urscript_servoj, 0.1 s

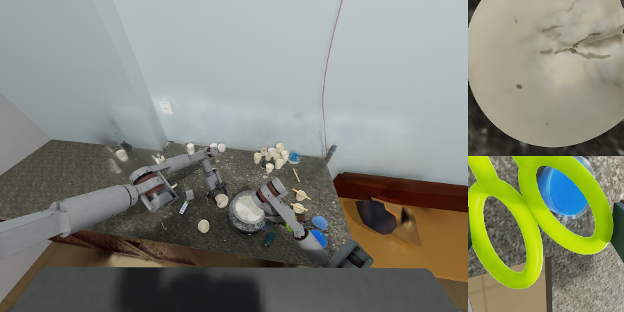R joints 122 -93 -130 -100 -24 142 24, 374 -252 198, 8 -58 -81, -14 -81 57, 66. L joints -139 -108 138 -12 -55 73 111, 574 73 25, -34 -29 -90, -74 67 6, 78. Torso joints 617. Base. Camera 115 1 883, 69 0 -73, 0 -100 0
servoj([2.1243, -1.6315, -2.2655, -1.7440, -0.4169, 2.4704, 0.4165]) # right
rq_move(41) # right
servoj([-2.4289, -1.8801, 2.4151, -0.2128, -0.9655, 1.2725, 1.9407]) # left
rq_move(2) # left
set_torso([0.617])
set_base([0.000, 0.000, 0.0000])

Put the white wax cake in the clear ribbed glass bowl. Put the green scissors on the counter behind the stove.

servoj([2.1353, -1.6315, -2.2654, -1.7518, -0.4169, 2.4885, 0.4100]) # right
rq_move(174) # right
servoj([-2.4228, -1.8854, 2.4145, -0.2115, -0.9586, 1.2695, 1.9407]) # left
rq_move(1) # left
set_torso([0.610])
set_base([0.000, 0.000, 0.0005])
